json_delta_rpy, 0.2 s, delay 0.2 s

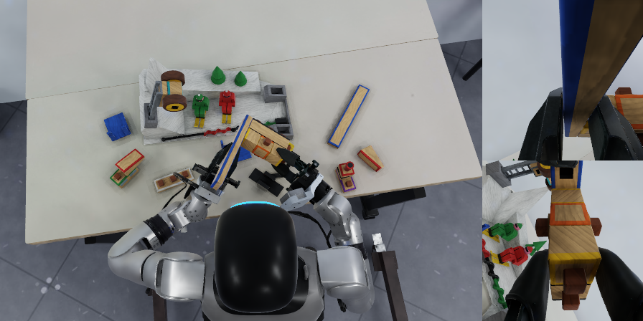R 249 -53 163, 66 74 17, 21 -40 89, 31. L 255 41 204, 61 -53 58, -47 -84 -28, 16. Camera -32 36 1013, 31 -1 -95, -4 -100 0

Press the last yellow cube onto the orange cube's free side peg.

{"right": {"position": {"x": 0.0, "y": 0.0, "z": 0.2}, "grip": 0.56}, "left": {"position": {"x": -0.6, "y": -0.9, "z": 0.8}, "rotation": {"roll": 0.0, "pitch": 0.0, "yaw": -0.2}, "grip": 0.00}}
